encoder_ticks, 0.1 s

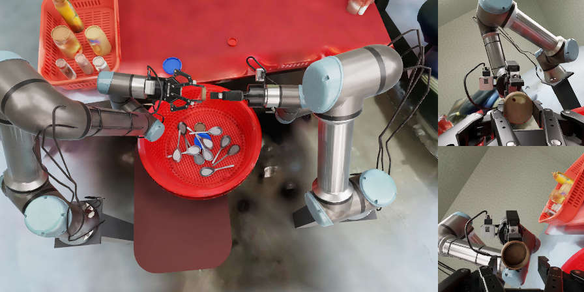R joints 103 -56 128 -254 -19 -118, 343 -23 244, 10 100 0, 50 -5 -87, 60. L joints 43 -59 120 -230 -142 -141, 350 18 250, -15 -98 -12, -85 19 -50, 44. Camera -151 -7 1116, 34 -2 -94, -9 -100 -1
3221,1415,3504,-841,1832,702,60,2539,1380,3415,-572,437,444,44

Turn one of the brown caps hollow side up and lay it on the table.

3242,1337,3527,-573,1820,508,61,2539,1380,3415,-572,437,444,4
